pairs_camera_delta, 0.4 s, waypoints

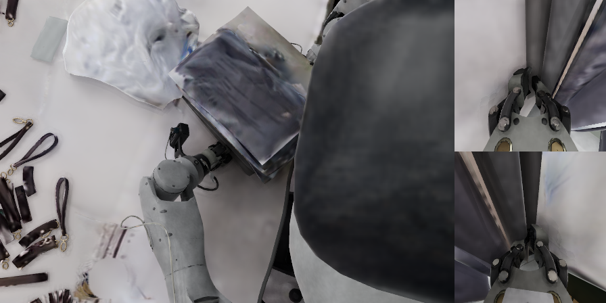R 145 -128 982, -55 60 57, 52 -28 80, 0. L 0 -6 958, 55 -33 77, 51 -60 -62, 0. Camera 944, 0 -21 -98

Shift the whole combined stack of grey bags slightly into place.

R: position x=-2 y=+5 z=-6 rotation rx=-0.7 ry=-1.2 rz=-1.9 | L: position x=+15 y=+0 z=-5 rotation rx=+0.9 ry=+0.3 rz=-1.2
